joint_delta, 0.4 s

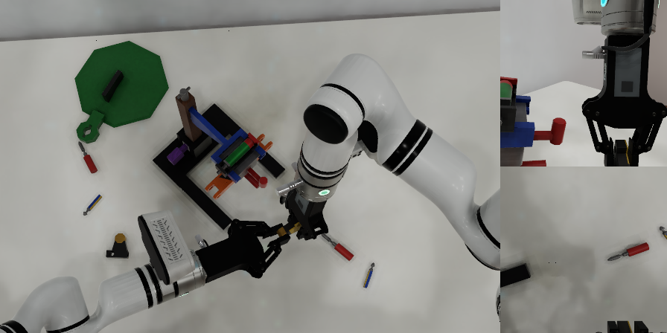R joints 59 105 -113 -67 63 100 117, 292 -93 124, -19 9 -98, -91 -39 14, 20. L joints -22 -103 157 67 -8 29 -33, 280 -62 119, 33 -88 -35, -91 -39 14, 12. Camera 111 -3 1038, 29 -3 -96, -9 -100 0

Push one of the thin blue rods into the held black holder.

R534465535479536554517499 L502502502502502502501488
